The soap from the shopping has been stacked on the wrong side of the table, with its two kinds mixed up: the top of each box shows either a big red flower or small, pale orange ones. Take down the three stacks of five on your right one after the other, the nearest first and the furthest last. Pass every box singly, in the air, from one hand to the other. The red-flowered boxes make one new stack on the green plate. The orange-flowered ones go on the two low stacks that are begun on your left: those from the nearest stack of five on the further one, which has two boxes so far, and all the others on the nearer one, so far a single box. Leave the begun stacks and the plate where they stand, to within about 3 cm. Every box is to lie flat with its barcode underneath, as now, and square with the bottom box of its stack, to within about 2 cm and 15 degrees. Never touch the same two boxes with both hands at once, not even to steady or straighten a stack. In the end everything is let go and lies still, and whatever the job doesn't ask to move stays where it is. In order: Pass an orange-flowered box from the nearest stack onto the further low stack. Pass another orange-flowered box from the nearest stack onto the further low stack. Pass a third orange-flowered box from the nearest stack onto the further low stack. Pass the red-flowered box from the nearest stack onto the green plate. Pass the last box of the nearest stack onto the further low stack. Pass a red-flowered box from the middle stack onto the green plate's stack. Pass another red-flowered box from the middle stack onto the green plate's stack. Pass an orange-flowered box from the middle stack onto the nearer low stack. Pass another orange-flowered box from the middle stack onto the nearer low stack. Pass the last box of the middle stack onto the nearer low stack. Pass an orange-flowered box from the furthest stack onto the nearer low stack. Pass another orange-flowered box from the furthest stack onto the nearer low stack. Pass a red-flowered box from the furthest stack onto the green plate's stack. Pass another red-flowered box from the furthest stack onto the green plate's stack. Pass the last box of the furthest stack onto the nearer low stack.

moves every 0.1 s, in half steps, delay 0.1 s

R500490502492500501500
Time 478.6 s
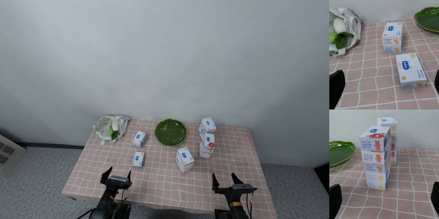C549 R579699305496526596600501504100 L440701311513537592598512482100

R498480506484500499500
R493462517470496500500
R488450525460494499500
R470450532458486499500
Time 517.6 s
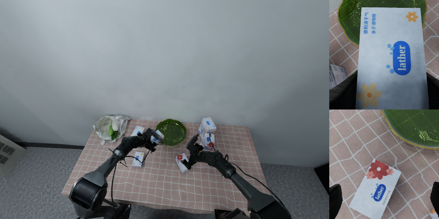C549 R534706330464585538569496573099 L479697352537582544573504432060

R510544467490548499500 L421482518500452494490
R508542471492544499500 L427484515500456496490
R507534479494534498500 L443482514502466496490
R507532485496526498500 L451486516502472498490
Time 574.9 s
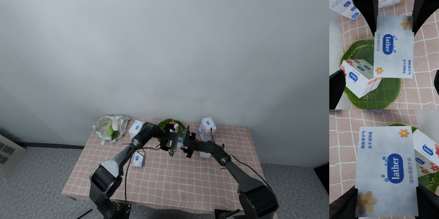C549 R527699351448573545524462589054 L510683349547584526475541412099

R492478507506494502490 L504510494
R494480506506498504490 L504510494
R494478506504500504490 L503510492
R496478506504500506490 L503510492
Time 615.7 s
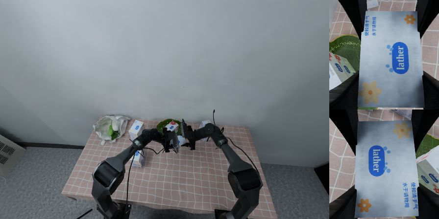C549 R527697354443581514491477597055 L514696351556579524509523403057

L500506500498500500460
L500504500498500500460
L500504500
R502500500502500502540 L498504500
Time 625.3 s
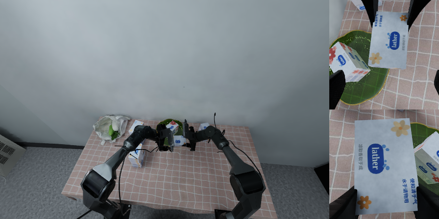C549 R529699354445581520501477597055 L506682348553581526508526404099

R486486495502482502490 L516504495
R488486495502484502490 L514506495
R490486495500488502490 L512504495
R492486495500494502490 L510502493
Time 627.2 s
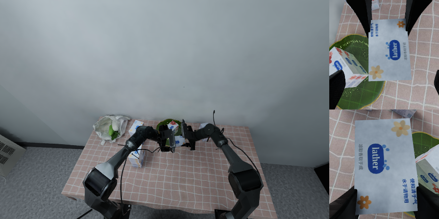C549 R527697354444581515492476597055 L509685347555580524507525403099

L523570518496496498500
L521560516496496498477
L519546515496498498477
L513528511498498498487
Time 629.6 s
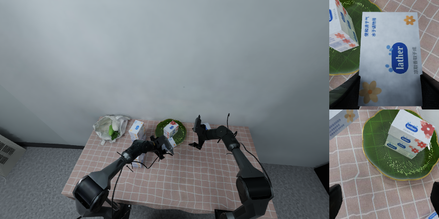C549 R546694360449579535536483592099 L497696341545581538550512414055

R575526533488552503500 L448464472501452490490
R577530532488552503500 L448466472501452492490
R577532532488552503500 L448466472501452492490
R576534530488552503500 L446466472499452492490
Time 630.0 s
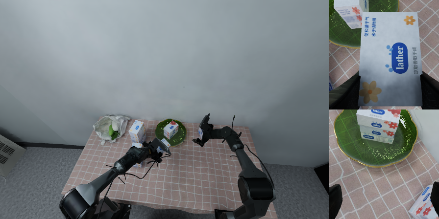C549 R556695365457578545561489579099 L489693335536581547571508430055

R576538530488552501500 L444468468499452492490
R579542532486552501500 L442470468497452492490
R579546532486554501500 L442470468499452492490
R579544534486552503500 L442472468499452492490
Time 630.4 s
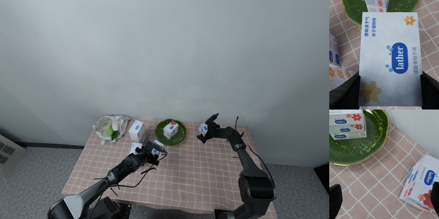C549 R566698369468580551581495559099 L481690329526581552587504450055

R575540537490552503500 L442474468500454494490
R569536533492546501500 L446476472500458494490
R556532526494536498500 L454478479500466496490
R546532521494530498500 L459482487502472496490
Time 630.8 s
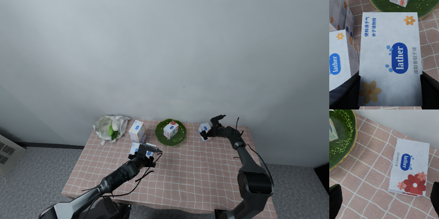C549 R574702373479582553593501536099 L474688324516582554596501471055

R539534517494524498500 L461484491502476496490
R535534515496522498500 L465486493502478498490
R533532514496518498500 L469488494504482498490
R527526512498512496500 L476488498504486500490
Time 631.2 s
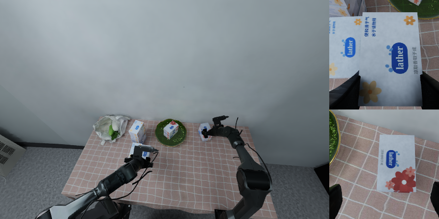C549 R578705375484583554597503525099 L470688322511583554598499482055

R521526510498508496500 L476488506504492500490
R517528511500504494500 L477488510506496500490
R515530511 L477488514506498500490
R513530509 L481490513
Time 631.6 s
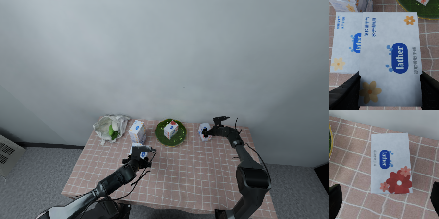C549 R579707376485583554598503521099 L467689322508583555599500486055

R510526505 L489488511
R508524503 L493486509506500498490
R508522501 L494486506506500498490
R508520499 L494486506506498498490
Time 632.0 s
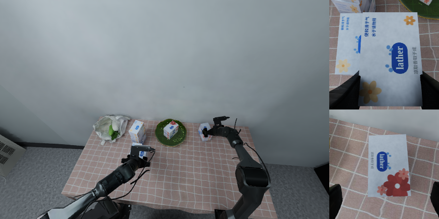C549 R579708377486583554598503521099 L466689323508583555599500485055

R508520499 L496486506506498498490
R508520499 L496486506506498498490
R506518500 L496488506
R504514498 L496490506
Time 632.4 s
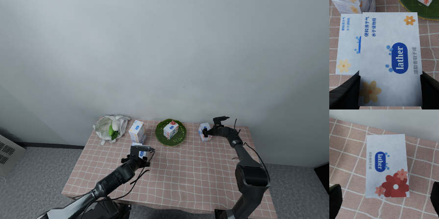C549 R580709377487583554598502521099 L466688323509583555599499486055

R502508498 L498492504
R502504498 L500494504
L500496502
hold
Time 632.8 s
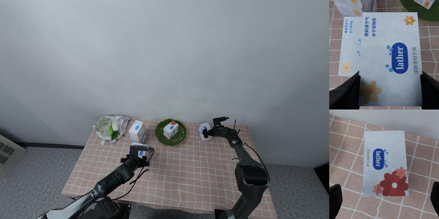C549 R580710377487583554598501521099 L466688323508582556599499486055

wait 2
R498510504 L489498511
R499520508 L478500522
R497528510 L470504528
R495532510 L470508528
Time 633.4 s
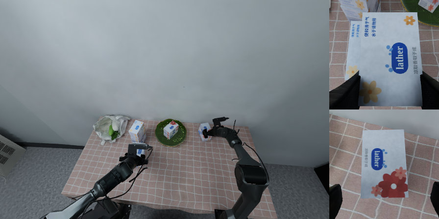C549 R581713378488584554598500521099 L462687327507582557599499488055

R495532512 L472518528500504498490
R493530513 L472528526
R491528513502500504477 L481532517
R491524513502500504477 L489532511498504500490
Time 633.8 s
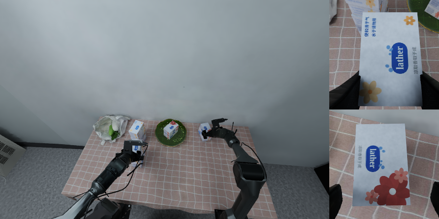C549 R581718380488584553598500521089 L457688332509580559599499487055

R491516511502500502488 L496530504
R493510509 L500528500
R492504505500500502460 L502524498496502500524
R496500502500500502460 L504520498496502500524
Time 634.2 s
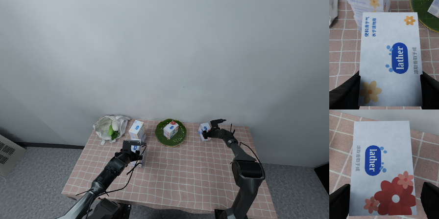C549 R580721381488583554598500521063 L456690333509580560599499486058

R496498502500500502460 L504518496494502500520
R496498502500500502460 L502520494494502502500
R496496502500500502460 L499520492492500503500
R496496502500500502460 L500520494492500503500
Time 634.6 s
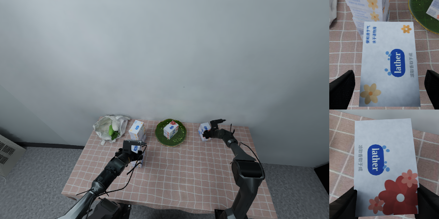C549 R580721381488583554598500522054 L456690333510579560599499486077

R498496502 L502514494
R496484502502496500490 L499498490
R496470500502494500490 L499480486
R485454493504484498490 L507462483500508500523
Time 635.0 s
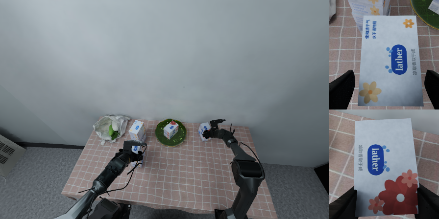C549 R580721381487584553597501523054 L456692332508582557599500486077

R475440486506474498490 L517442485504516500523
R464432481510468495490 L532440494508530501513
R456434477512466495490 L542446501508540503500
R452442473512466495490 L553456506508546505500
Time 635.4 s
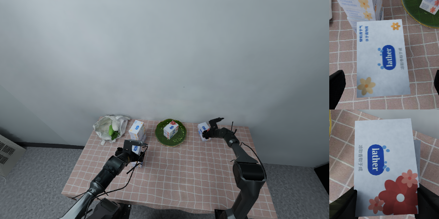C549 R575714378480583552593499537054 L460685331515581557596501473099

R449454466510466495490 L557462512508548505500
R443462462506466496490 L557472516509548507500
R443466460506466494490 L558476520506548506500
R443468460508466493490 L558478524508546505500
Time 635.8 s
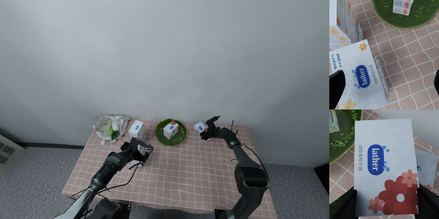C549 R567708374472582551584495554054 L468681332527580554585506448099

R443470458508466495490 L558478526510546505500
R443470458508466495490 L558480526510546503500
R443472458506466496490 L558480528510546503500
R441472458506466496490 L558480528510548503500
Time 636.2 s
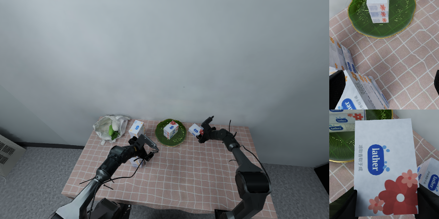C549 R558705368466581547572490569054 L477680336539579548568511428099

R441474458506466496490 L558484526508548505500
R441476458506466496490 L558486522506548506500
R441476458508466495490 L558488522506548506500
R441478458506466498490 L558490520506548506500
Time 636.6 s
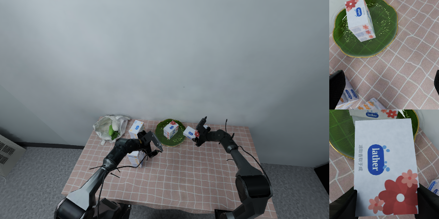C549 R549702363459581542557486581054 L487679340548579539546516413099

R441478458506464498490 L558492520506548504500
R441480458506464498490 L558492520506548504500
R439478458506466496490 L560492520506548504500
R439476462508466495490 L557494518506548506500
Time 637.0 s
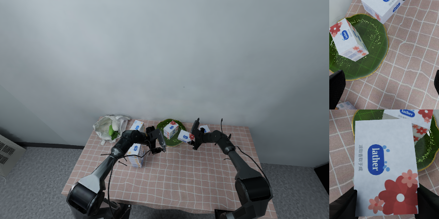C549 R540701357453581535540483590054 L495679345554579529521520404099

R443476466508470497490 L553494514506544506500
R460478477508476497490 L542494505504536504500
R469478484506480498490 L536496501502530502500
R473478490506482498490 L534498499502524500500
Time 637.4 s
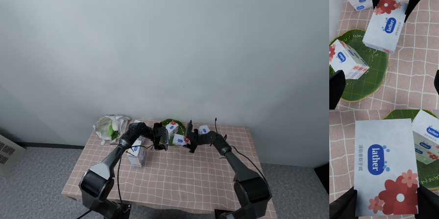C549 R532700353450581530526481595054 L501680348556580520501523403099

R475482492506482498490 L532498500502522500500
R479488493504484498490 L530498498500518500500
R485494493502488498490 L524494496500514500500
R490494495502488498490 L518498495500510500500
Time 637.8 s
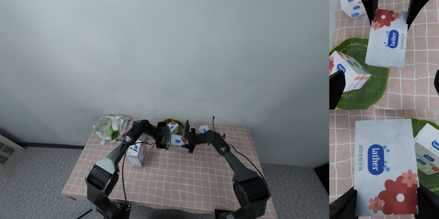C549 R529698352448581528518479596054 L505682350557580516492524403099

R490494497504486498490 L514502495500506500500
R490492497504482498490 L514504497
R490492497504484498490 L514504495
R492492497502490500490 L512500497
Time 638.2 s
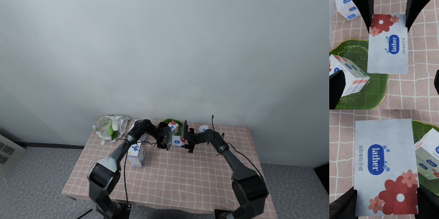C549 R527698352448582525510477597054 L506683349557581514490524403099

R496492498 L508496497
R496492498 L506494498
R496492498 L506494498
R496490498 L506494498
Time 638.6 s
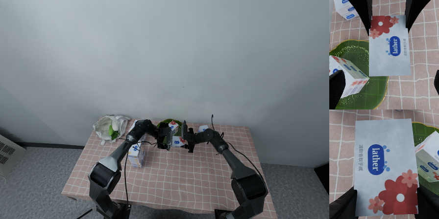C549 R527698352447582524508477597054 L507684349557581514489524403099

R496492498 L506494498
R498494498 L506494498
R498496498 L506494498
L502496500
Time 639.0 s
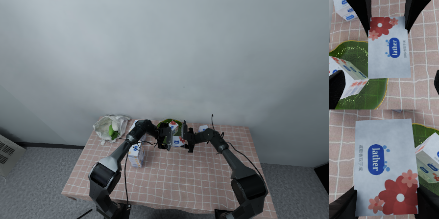C549 R527698352447581524508477597054 L507684349557581513489524403099

L502496500
L500496500
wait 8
L508516503500500498500
L519534509498498496500
L525556510
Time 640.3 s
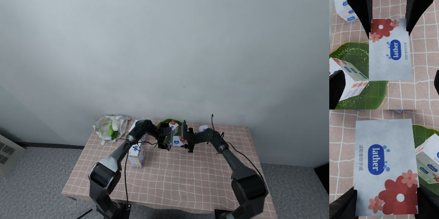C549 R527698352447581524508477597054 L509683350559579515490525404099

L527576510494498498500
L523572506494498500477
L518558505494498500477
L512540501496500500487
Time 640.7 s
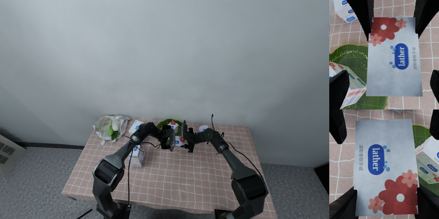C549 R527697352447581524508477597054 L513692351560579515493524403079

L508532499
L504526496496502502460
L502522494496502502460
L498520496496500502460
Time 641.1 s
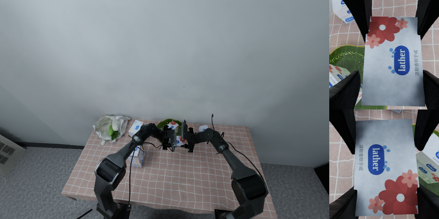C549 R527697353447581525509476597054 L514694351561578514493523403055

L498520498496500502460
L498518498496500502460
L498520498496500502460
R504500498500498500540 L498518498
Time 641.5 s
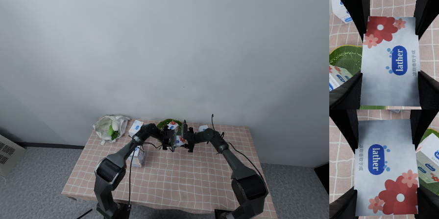C549 R527697353447581525509476597054 L514694351561578514493523403054

R506500498500498500540 L498518498
R520496499498506500540 L488514501496494502490
R534498499496514500520 L480496503498488498490
R559502508494528502505 L477484512498478496490
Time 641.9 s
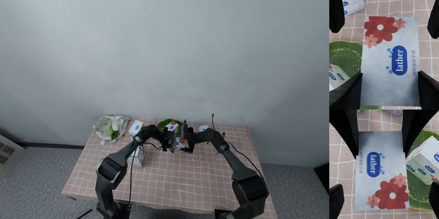C549 R527695352446580526510475596099 L513699350559580512494519402054

R579510514490540503500 L473478518498472494490
R590522523488548505500 L478474528497468492490
R591526533488552505500 L482476531497466492490
R591532539490554505500 L491478535497466492490
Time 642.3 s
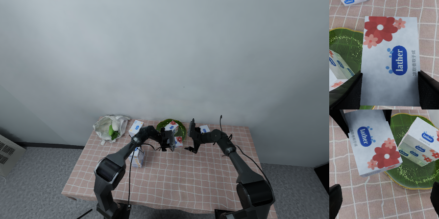C549 R539695354450580533531481593099 L510700353557580517510515402054

R589534542490554505500 L495480536498466494490
R587536544490554505500 L497482536498466494490
R588538546490552505500 L501484538498468494490
R588544546490552505500 L505484540498468494490
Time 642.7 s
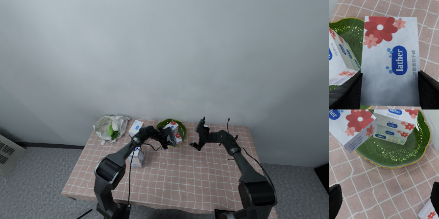C549 R550697360456579543556487582099 L509700358555580525528510405054

R590552546488552503500 L509482539498468494490
R590556546488552503500 L511482537498468494490
R590556546488552503500 L513482537498468494490
R590554546488552503500 L513482539498468494490
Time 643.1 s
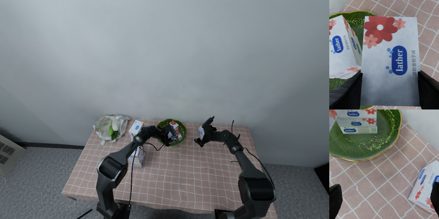C549 R561703366465580549576494564099 L510702362551581530545504411054

R588550548490552503500 L513482539500468494490
R584546548492550501500 L513482537500470496490
R575544543494544500500 L510480533502474496490
R567540535494538500500 L510478529502478496490
